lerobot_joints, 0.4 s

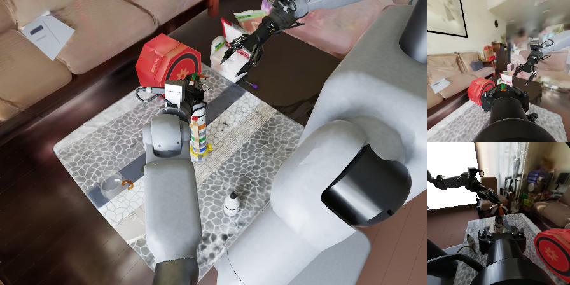R joints 37 10 -91 109 62 -1 -39, 424 -139 404, 25 82 -52, 96 -29 -1, 76. L joints 43 -40 4 -119 -47 22 19, 460 -15 441, 46 -85 -26, -88 -48 -1, 15. Camera 28 449 992, 36 -46 -82, -79 -62 0
{"right_j1.pos": 37.3, "right_j2.pos": 10.0, "right_j3.pos": -90.6, "right_j4.pos": 109.2, "right_j5.pos": 62.3, "right_j6.pos": -1.4, "right_j7.pos": -38.9, "right_grip.pos": 86, "left_j1.pos": 43.3, "left_j2.pos": -39.6, "left_j3.pos": 3.9, "left_j4.pos": -118.8, "left_j5.pos": -46.7, "left_j6.pos": 21.8, "left_j7.pos": 19.0, "left_grip.pos": 17}

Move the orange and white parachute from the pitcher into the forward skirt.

{"right_j1.pos": 37.3, "right_j2.pos": 10.0, "right_j3.pos": -90.6, "right_j4.pos": 109.2, "right_j5.pos": 62.3, "right_j6.pos": -1.4, "right_j7.pos": -38.9, "right_grip.pos": 87, "left_j1.pos": 43.3, "left_j2.pos": -39.2, "left_j3.pos": 5.9, "left_j4.pos": -117.7, "left_j5.pos": -46.3, "left_j6.pos": 19.6, "left_j7.pos": 18.7, "left_grip.pos": 0}
